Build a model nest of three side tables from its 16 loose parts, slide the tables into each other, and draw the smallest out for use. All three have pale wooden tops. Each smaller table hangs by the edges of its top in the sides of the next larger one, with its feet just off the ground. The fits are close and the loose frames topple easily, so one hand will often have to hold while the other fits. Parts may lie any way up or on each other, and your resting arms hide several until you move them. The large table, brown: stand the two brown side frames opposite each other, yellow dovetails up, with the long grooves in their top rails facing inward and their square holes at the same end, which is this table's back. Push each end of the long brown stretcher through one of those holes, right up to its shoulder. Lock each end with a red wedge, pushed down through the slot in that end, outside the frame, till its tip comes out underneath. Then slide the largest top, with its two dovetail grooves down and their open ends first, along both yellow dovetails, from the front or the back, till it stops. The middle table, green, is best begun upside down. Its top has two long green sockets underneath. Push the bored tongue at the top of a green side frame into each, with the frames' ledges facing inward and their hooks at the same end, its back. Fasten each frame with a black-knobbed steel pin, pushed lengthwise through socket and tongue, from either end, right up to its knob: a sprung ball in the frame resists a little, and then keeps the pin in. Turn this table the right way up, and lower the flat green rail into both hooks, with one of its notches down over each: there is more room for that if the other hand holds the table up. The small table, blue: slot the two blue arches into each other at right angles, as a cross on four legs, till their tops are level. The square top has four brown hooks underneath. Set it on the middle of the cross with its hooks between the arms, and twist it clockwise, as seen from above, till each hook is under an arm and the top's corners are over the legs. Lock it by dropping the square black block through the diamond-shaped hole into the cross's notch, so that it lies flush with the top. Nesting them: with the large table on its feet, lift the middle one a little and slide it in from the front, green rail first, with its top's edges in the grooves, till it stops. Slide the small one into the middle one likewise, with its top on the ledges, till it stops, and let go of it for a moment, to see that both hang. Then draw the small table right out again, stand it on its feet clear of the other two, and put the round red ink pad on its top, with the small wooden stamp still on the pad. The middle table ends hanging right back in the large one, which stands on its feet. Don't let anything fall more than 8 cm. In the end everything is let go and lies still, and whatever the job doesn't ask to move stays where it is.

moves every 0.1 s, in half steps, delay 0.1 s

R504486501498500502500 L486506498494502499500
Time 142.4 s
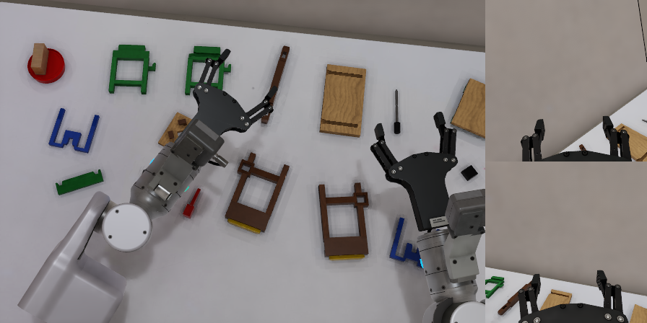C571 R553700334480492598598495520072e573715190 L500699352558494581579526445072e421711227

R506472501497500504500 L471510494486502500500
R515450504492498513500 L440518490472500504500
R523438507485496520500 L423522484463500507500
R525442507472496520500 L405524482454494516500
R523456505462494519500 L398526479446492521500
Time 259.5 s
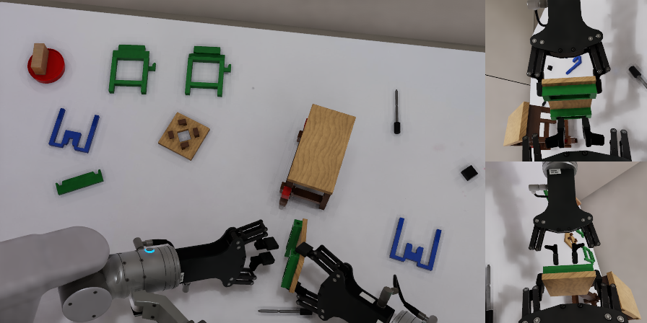C571 R515725290422523558517419556062e618663213 L509728296591535523483581444021e392658249

hold
hold
L502498500500500500540
L502498500500500500540
L502498502500500500538
L502500502500500500519
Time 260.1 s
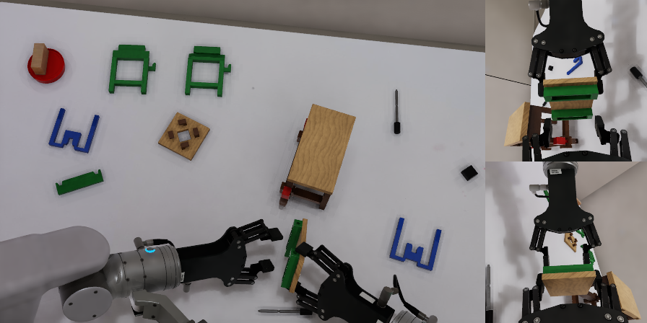C571 R515725290422523558517419556062e618663213 L509728296591535524483581444059e392658249

L506502503500500500508
L511504505
L519508508
L525512509
L527512506
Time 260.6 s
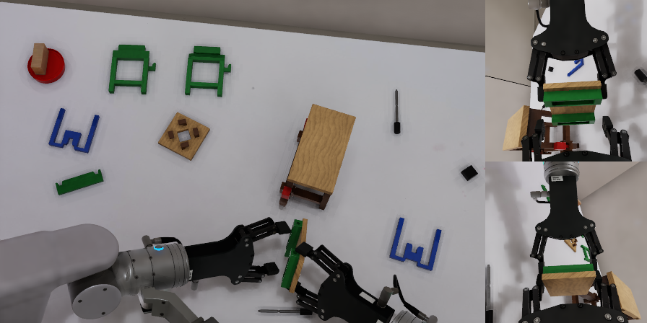C571 R515725290422523558517419556062e618663213 L512729297591534523483581444072e394659252

L523510505
L515506504
L508504503
L503502504
hold
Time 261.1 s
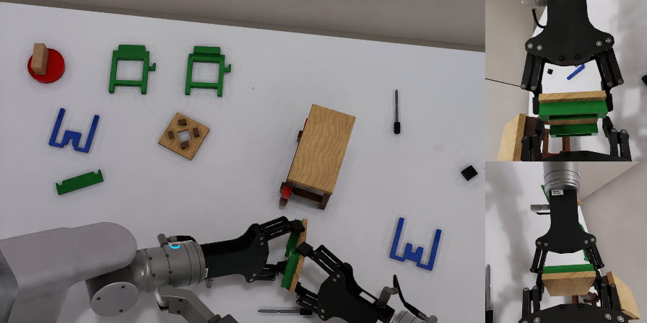C571 R515725290422523558517419556062e618663213 L516730298591534523483581444072e397661255

hold
hold
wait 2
L500500500500500502460
L500500500500500502460
L500500500500500500460
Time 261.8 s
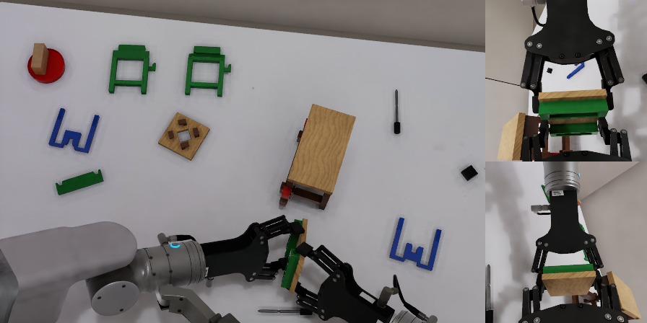C571 R515725290422523558517419556062e618663213 L516731298591535524483581444062e397661255

L500500498500502500460
L500500498500502500460
L500500500
hold
hold
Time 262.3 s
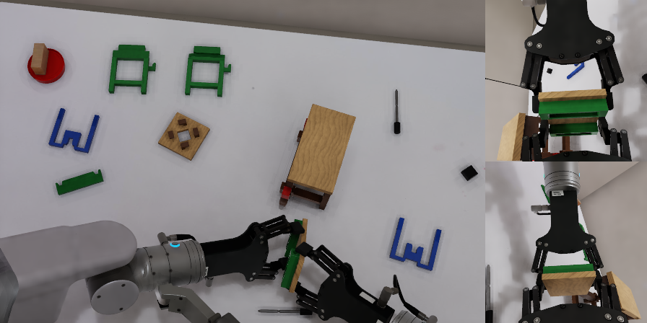C571 R515725290422523558517419556062e618663213 L516731298591535523483581444062e397661255

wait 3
R500500500500500500514
R500500500500500500511
R500500500500500500509
hold
hold
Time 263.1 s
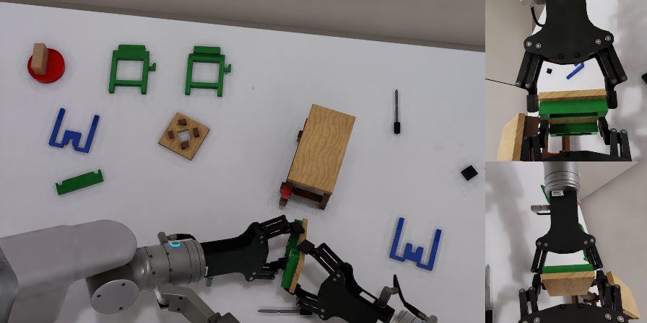C571 R515725290422523558517419556071e618663212 L516731298591535523483581444062e397660255

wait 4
R505500495
R513498490
R524494483
R531492478
R535490475
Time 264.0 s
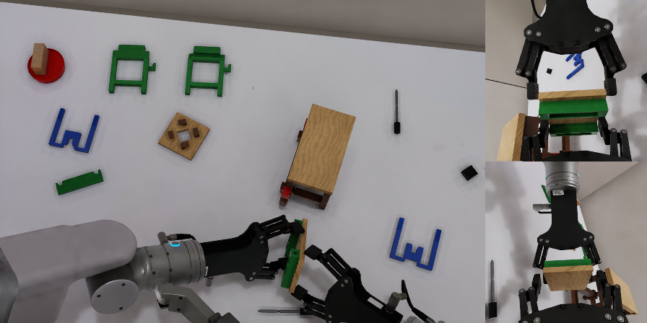C571 R519724288422523558517419556071e619661209 L516731298591535523483581444062e397660255

R535490475
R526494480 L498502502506504503490
R517496488 L495502505511510507490
R507498493 L489506510520518513490
L484512516531526518490
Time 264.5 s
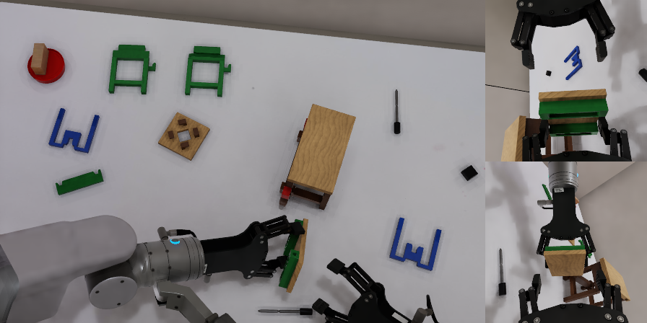C571 R525722283422523558517419555071e621658202 L516731298591537520476584451062e398659256

L479512523537534523490
L475514527542538527490
L476512529546540528490
L475512527546540528490
L478510529546540526490
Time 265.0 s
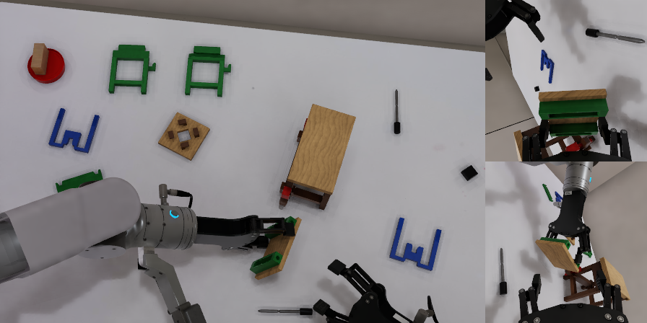C571 R525722283422523558517419556071e621658202 L511735302586551506449586492062e401655260

L477512527546540526490
L477512525544540526490
L477510525544540526490
L477510527546540526490e513484510
L479512525546540526490e513484508
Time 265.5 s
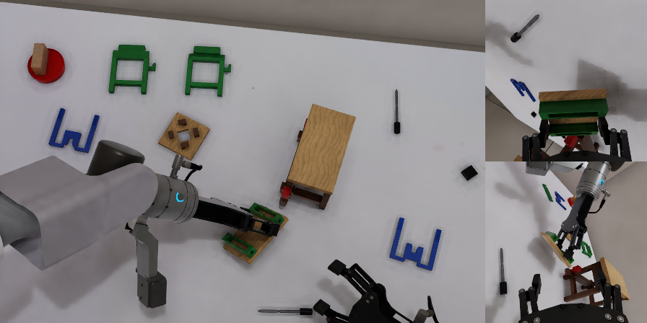C571 R525722283422523558517419556071e621657202 L504738308571570501438562548062e406648265

L483510522544540524490
L483508520544542526490
L480514519540538525490
L484516516537536521490
L487520510528526516490
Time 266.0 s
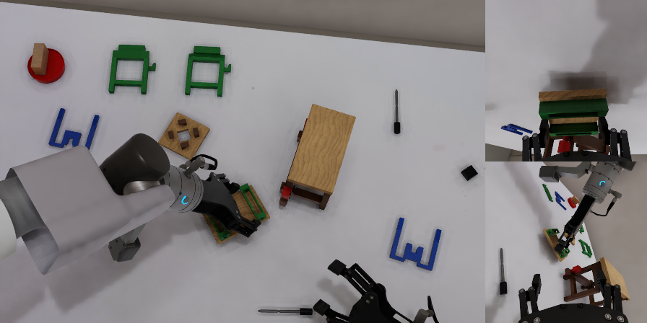C571 R525722283422523558517419556071e621657202 L497743315553584511457515589062e410642268

L491520505520518512490
L496520501509510507490
L498518500
L500512502
L498510500
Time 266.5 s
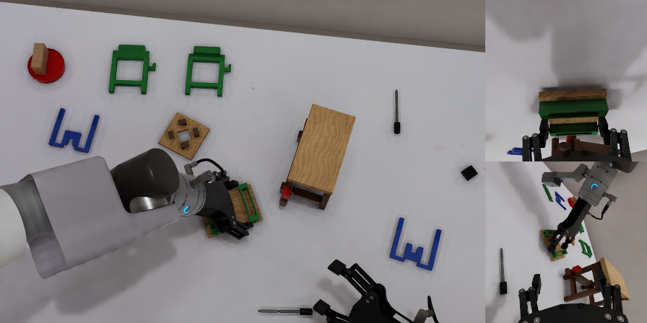C571 R525722283422523558517419556071e621657202 L496747317548586516467501594062e412642269

L500506500
Le494510497
Le494508497
hold
hold
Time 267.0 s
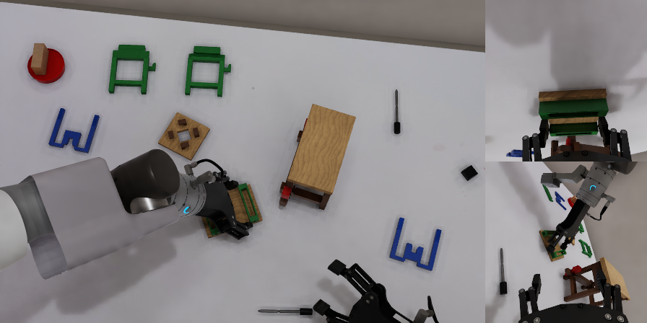C571 R525722283422523558517419556071e621657202 L496748317548586516467501594062e412643269

hold
hold
L498502498502500500514
L498502498502500500512
L500502498500500500510
hold
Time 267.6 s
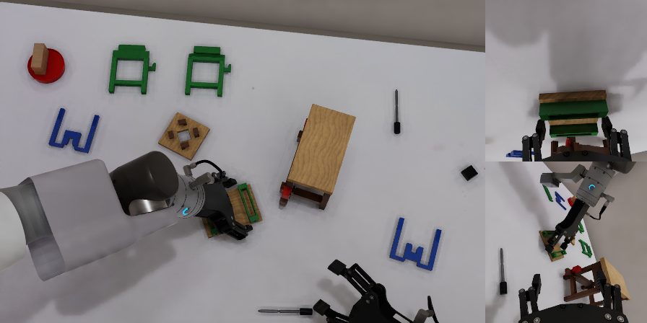C571 R525722283422523558517419556071e621657202 L496748317548586517467500594071e412643269

hold
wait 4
L496494499
L494488499
L488476498
L483468494
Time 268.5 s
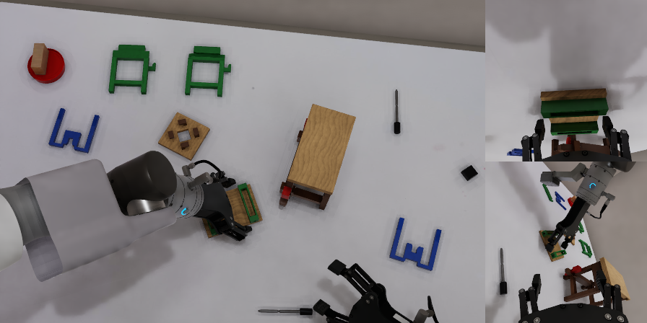C571 R525722283422523558517419556071e621657202 L495746316548586516467500594072e411642268

L478462503502496500500
L475460509502490500500
L474468536504474499500
L479476557506464497500
L482488579507452495500
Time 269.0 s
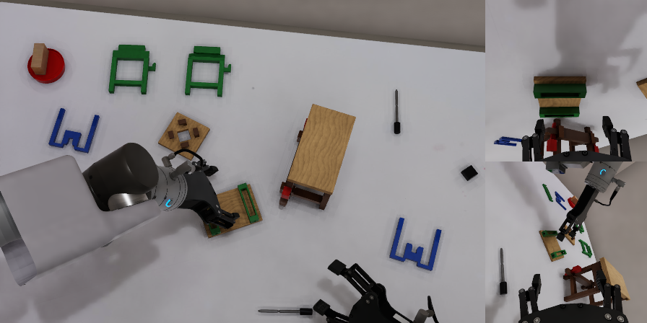C571 R525722283422523558517419556071e621657202 L489739321545586524454499589072e406640264

L478500596507440495500
L481504601507436493500
L483504603509436493500
L483504603509436495500
L483506603507436495500e550550530
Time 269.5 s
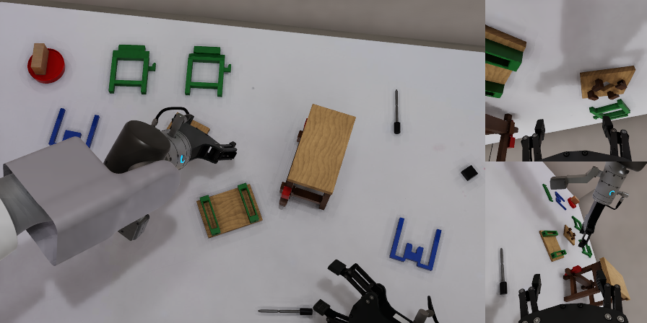C571 R525722283422523558517419556071e621657202 L483738346527581552413497550072e411647268

L486504591507444495500e552548525
L488506578507450493500
L491504556505464495500
L495502537504478497500
L496500519502490500500
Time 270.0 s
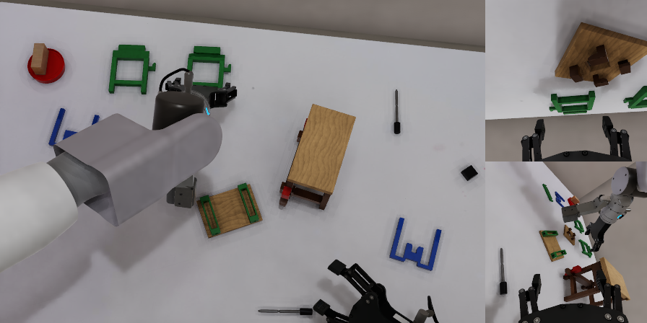C571 R525722283422523558517419556071e621657202 L480739366505577564400500508072e423655274

L499498506
hold
hold
L501506504
L501512510
L502520514
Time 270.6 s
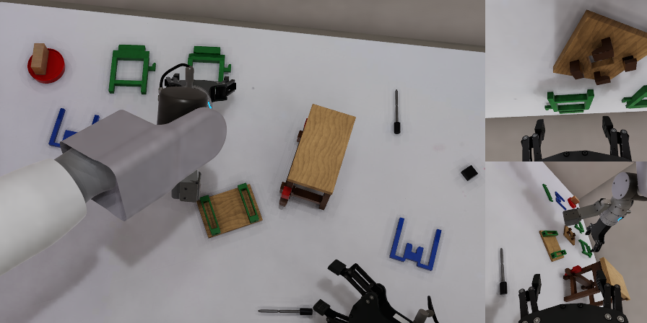C571 R525722283422523558517419556071e621657202 L480740368503576565400500505072e425657274

L500526516
L498526516
L500524516
L500518514
L499518510
